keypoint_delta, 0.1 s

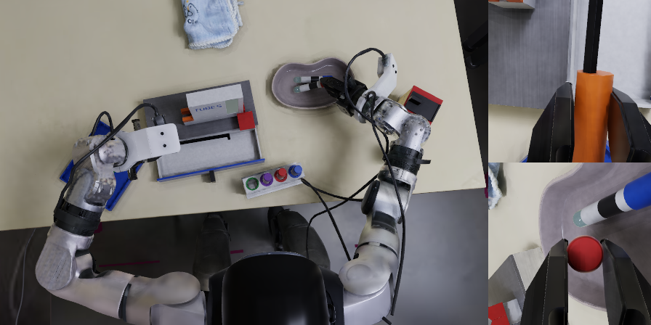R 169 865 297, -58 57 58, 51 81 -28, 16. L -166 818 153, 37 90 22, 16 17 -97, 18. Camera 921, 0 99 15, 100 0 0

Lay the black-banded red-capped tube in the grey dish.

R500513500509515494493489503 L528521511496500491502511457
